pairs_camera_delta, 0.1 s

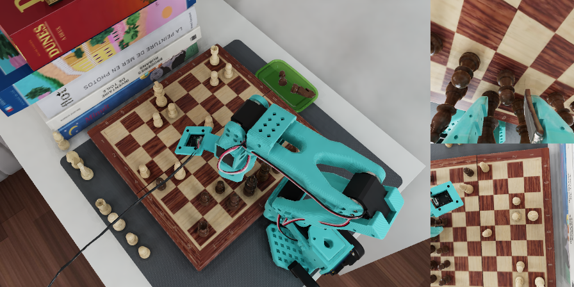R 32 28 540, -4 42 91, 34 -85 41, 18. Camera 559, 1 -45 -89

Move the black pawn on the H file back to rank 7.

position x=-1 y=-3 z=-8 grip=+1
